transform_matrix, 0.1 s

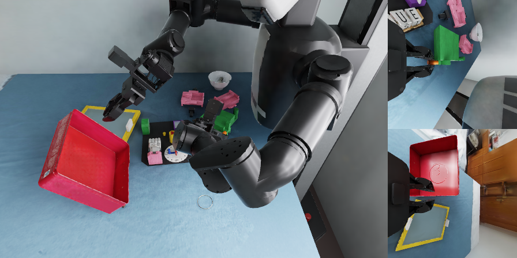R 601 85 207, 76 13 -64, 17 -99 -1, 24. L 190 -3 26, -47 -63 -62, -80 59 0, 14. Camera 315 703 724, -1 -73 -68, -100 1 0
right matrix: 0.630 0.169 0.758 0.601 0.104 -0.986 0.134 0.085 0.769 -0.006 -0.639 0.207; gripper: 0.024
left matrix: -0.365 -0.804 -0.469 0.190 -0.500 0.594 -0.630 -0.003 0.785 0.004 -0.619 0.026; gripper: 0.014

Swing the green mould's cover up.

right matrix: 0.631 0.169 0.757 0.601 0.104 -0.986 0.133 0.085 0.769 -0.005 -0.639 0.207; gripper: 0.025
left matrix: -0.365 -0.804 -0.470 0.192 -0.494 0.595 -0.634 -0.005 0.789 0.001 -0.614 0.026; gripper: 0.000
